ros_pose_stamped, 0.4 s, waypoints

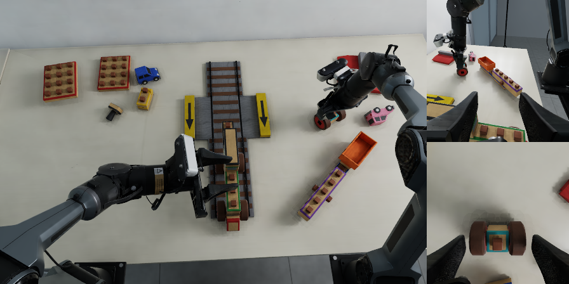R 436 -313 65, 16 9 -98, 49 -87 0, 86. L 200 -1 208, 15 -96 -25, -99 -15 0, 55. Camera -25 34 827, 43 -1 -90, -3 -100 0
right_pose: {position: {x: 0.4360, y: -0.3131, z: 0.0648}, orientation: {x: -0.964, y: -0.252, z: -0.086, w: 0.023}}
right_gripper: {position: 0.0860}
left_pose: {position: {x: 0.2001, y: -0.0005, z: 0.2082}, orientation: {x: 0.600, y: -0.516, z: 0.464, w: 0.398}}
left_gripper: {position: 0.0548}

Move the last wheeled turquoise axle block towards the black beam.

right_pose: {position: {x: 0.4371, y: -0.3112, z: 0.0264}, orientation: {x: -0.963, y: -0.255, z: -0.085, w: 0.021}}
right_gripper: {position: 0.0893}
left_pose: {position: {x: 0.2002, y: -0.0006, z: 0.2082}, orientation: {x: 0.600, y: -0.516, z: 0.463, w: 0.398}}
left_gripper: {position: 0.0559}
